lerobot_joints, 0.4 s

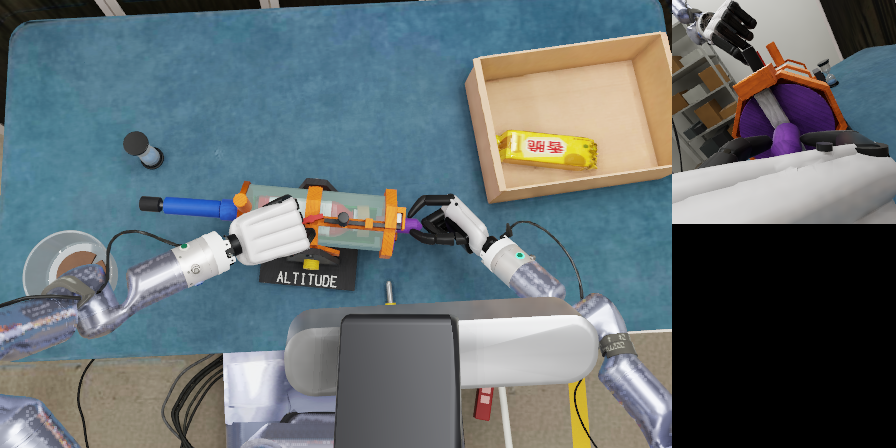R joints 8 -88 59 -100 59 18 -93, 384 -133 143, 8 100 3, 87 -5 -49, 24, tips -31 84 143, -33 121 145, -39 82 103, -49 85 83, -67 89 77. L joints -70 -58 9 -105 96 54 21, 366 73 213, 2 -18 -98, 15 -97 18, 0, tips 36 91 134, 42 109 133, 48 81 97, 58 84 76, 74 85 68. Camera 220 1 1124, 17 0 -99, -3 -100 0
{"right_j1.pos": 8.0, "right_j2.pos": -88.2, "right_j3.pos": 59.0, "right_j4.pos": -100.2, "right_j5.pos": 59.2, "right_j6.pos": 17.9, "right_j7.pos": -92.8, "right_grip.pos": 23, "right_thumb_x.pos": -30.6, "right_thumb_y.pos": 83.5, "right_thumb_z.pos": 143.4, "right_index_x.pos": -32.9, "right_index_y.pos": 121.5, "right_index_z.pos": 145.3, "right_middle_x.pos": -38.5, "right_middle_y.pos": 81.5, "right_middle_z.pos": 102.5, "right_ring_x.pos": -49.4, "right_ring_y.pos": 84.8, "right_ring_z.pos": 83.4, "right_little_x.pos": -66.6, "right_little_y.pos": 88.8, "right_little_z.pos": 77.5, "left_j1.pos": -70.5, "left_j2.pos": -57.9, "left_j3.pos": 9.3, "left_j4.pos": -104.6, "left_j5.pos": 95.6, "left_j6.pos": 54.0, "left_j7.pos": 20.5, "left_grip.pos": 0, "left_thumb_x.pos": 35.7, "left_thumb_y.pos": 91.0, "left_thumb_z.pos": 133.6, "left_index_x.pos": 41.6, "left_index_y.pos": 109.0, "left_index_z.pos": 132.5, "left_middle_x.pos": 48.0, "left_middle_y.pos": 81.4, "left_middle_z.pos": 96.6, "left_ring_x.pos": 57.9, "left_ring_y.pos": 83.7, "left_ring_z.pos": 75.9, "left_little_x.pos": 74.2, "left_little_y.pos": 85.2, "left_little_z.pos": 68.4}

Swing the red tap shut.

{"right_j1.pos": 7.9, "right_j2.pos": -88.2, "right_j3.pos": 59.0, "right_j4.pos": -100.2, "right_j5.pos": 59.1, "right_j6.pos": 18.0, "right_j7.pos": -92.8, "right_grip.pos": 0, "right_thumb_x.pos": -30.6, "right_thumb_y.pos": 83.2, "right_thumb_z.pos": 143.6, "right_index_x.pos": -32.9, "right_index_y.pos": 121.4, "right_index_z.pos": 145.3, "right_middle_x.pos": -38.5, "right_middle_y.pos": 81.5, "right_middle_z.pos": 102.4, "right_ring_x.pos": -49.4, "right_ring_y.pos": 84.8, "right_ring_z.pos": 83.4, "right_little_x.pos": -66.6, "right_little_y.pos": 88.8, "right_little_z.pos": 77.5, "left_j1.pos": -71.4, "left_j2.pos": -58.8, "left_j3.pos": 9.8, "left_j4.pos": -98.4, "left_j5.pos": 98.4, "left_j6.pos": 55.0, "left_j7.pos": 14.7, "left_grip.pos": 0, "left_thumb_x.pos": 35.7, "left_thumb_y.pos": 91.0, "left_thumb_z.pos": 133.6, "left_index_x.pos": 41.6, "left_index_y.pos": 108.8, "left_index_z.pos": 132.4, "left_middle_x.pos": 48.0, "left_middle_y.pos": 81.4, "left_middle_z.pos": 96.6, "left_ring_x.pos": 57.9, "left_ring_y.pos": 83.7, "left_ring_z.pos": 75.9, "left_little_x.pos": 74.3, "left_little_y.pos": 85.2, "left_little_z.pos": 68.5}
